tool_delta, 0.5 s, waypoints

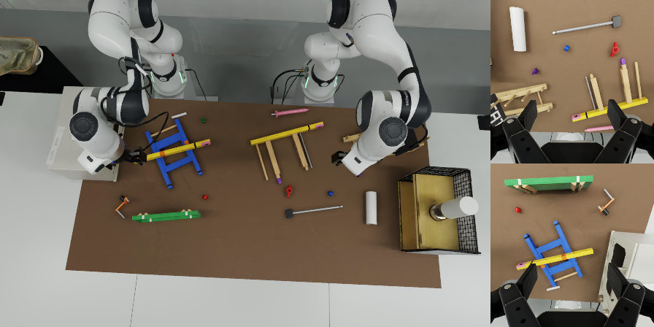R -401 1082 305, -1 100 -1, -100 -1 -4, 87. L 356 1091 306, -1 100 3, -100 -1 3, 88. Camera 1449, 0 96 27, 100 0 0

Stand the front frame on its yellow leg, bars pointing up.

L487527535499490497463
